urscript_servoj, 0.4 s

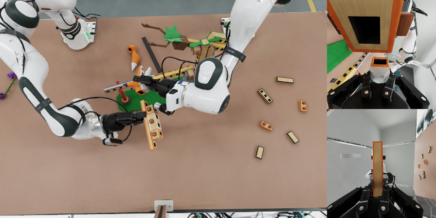R joints -13 58 45 -85 88 107 -47, 636 -47 346, -5 92 39, -6 38 -92, 32. L joints -30 35 -6 -80 -71 105 8, 489 -74 347, -44 -84 -32, 6 -39 92, 53. Camera 867 30 1046, -34 -1 -94, 2 100 -2
servoj([-0.2345, 1.0040, 0.7919, -1.4878, 1.5371, 1.8645, -0.8181]) # right
rq_move(165) # right
servoj([-0.5219, 0.6103, -0.0975, -1.3994, -1.2396, 1.8270, 0.1367]) # left
rq_move(105) # left

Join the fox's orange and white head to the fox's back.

servoj([-0.2345, 1.0040, 0.7906, -1.4873, 1.5371, 1.8645, -0.8177]) # right
rq_move(255) # right
servoj([-0.5278, 0.5752, -0.0962, -1.4530, -1.2438, 1.8554, 0.1534]) # left
rq_move(220) # left
